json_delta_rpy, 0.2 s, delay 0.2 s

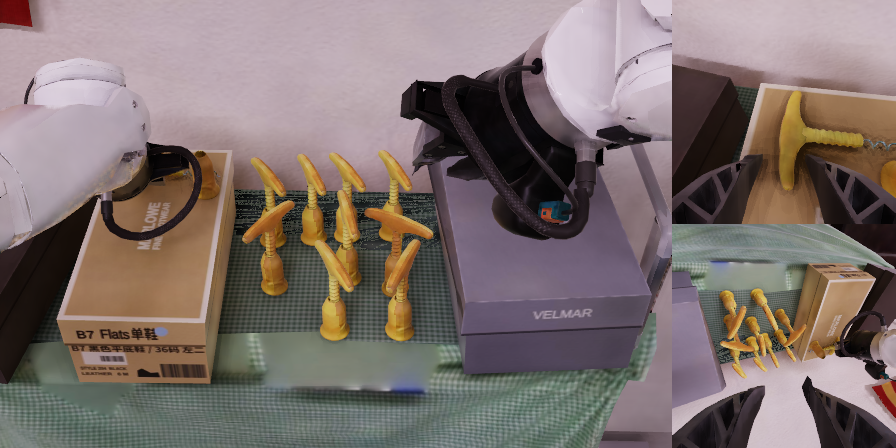R 492 -55 333, 48 41 -78, -13 91 40, 34. L 702 270 120, 62 12 -77, 16 -99 -3, 39. Camera 14 5 728, 71 3 -70, 3 -100 -2

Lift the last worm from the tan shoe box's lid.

{"right": {"grip": 0.41}, "left": {"position": {"x": -0.3, "y": -1.0, "z": -0.3}, "rotation": {"roll": -0.2, "pitch": 0.1, "yaw": 0.0}, "grip": 0.46}}
